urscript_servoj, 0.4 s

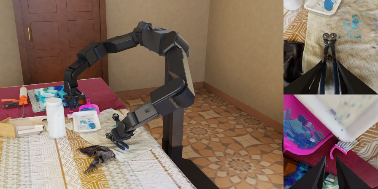R joints -67 32 92 -64 18 68 -7, 597 -257 43, -1 3 -100, 80 59 1, 26. L joints 41 -60 -80 86 36 -34 -5, 457 256 39, 19 -63 -76, -97 -26 -3, 38. Torso joints 31. Base. Camera 852 1621 805, -34 -87 -34, -93 36 0
servoj([-1.1613, 0.5633, 1.6078, -1.1129, 0.3125, 1.1787, -0.1199]) # right
rq_move(190) # right
servoj([0.7111, -1.0535, -1.3989, 1.5076, 0.6323, -0.5905, -0.0917]) # left
rq_move(158) # left
set_torso([0.031])
set_base([0.000, 0.000, 0.0000])

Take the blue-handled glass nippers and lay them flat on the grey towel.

servoj([-1.1613, 0.5437, 1.6310, -1.0800, 0.3444, 1.1514, -0.1441]) # right
rq_move(189) # right
servoj([0.6795, -1.0429, -1.3756, 1.4934, 0.6109, -0.6108, -0.0911]) # left
rq_move(255) # left
set_base([0.000, 0.000, 0.0003])
